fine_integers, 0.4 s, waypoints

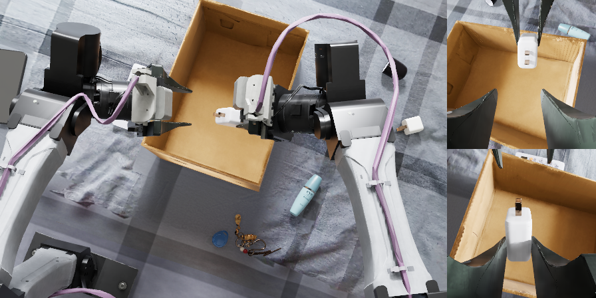R 336 50 191, -17 86 -48, 96 25 11, 26. L 316 140 214, 34 -88 -33, -94 -30 -17, 49. Camera 140 13 965, 17 6 -98, 33 -94 0
33589,5047,19068,-12905,-17880,-8889,2605,31594,14003,21418,16843,-13960,13476,4895

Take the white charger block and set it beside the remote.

33348,5026,20842,-12494,-18041,-9351,0,30644,13344,20955,16497,-13850,13276,4836
